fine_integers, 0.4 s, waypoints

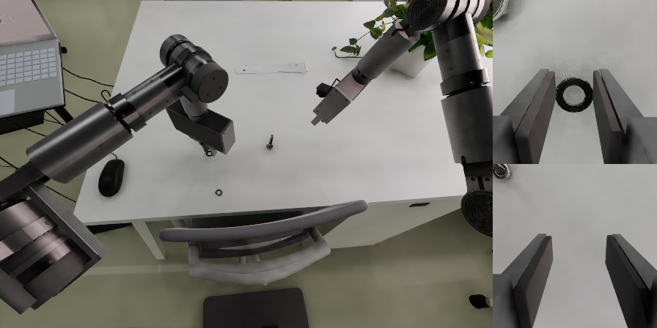R 607 -159 126, 20 18 -96, 68 -73 0, 28. L 574 139 48, 9 -7 -99, -58 -81 1, 18. Camera 207 97 560, 52 -9 -85, -10 -99 5
60677,-15866,12555,-28076,-11082,-3909,2799,57363,13851,4811,29450,-9482,1661,1827

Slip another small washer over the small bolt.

60696,-15865,12574,-28067,-11080,-3885,2801,60462,-434,7806,27678,-11324,3569,1441
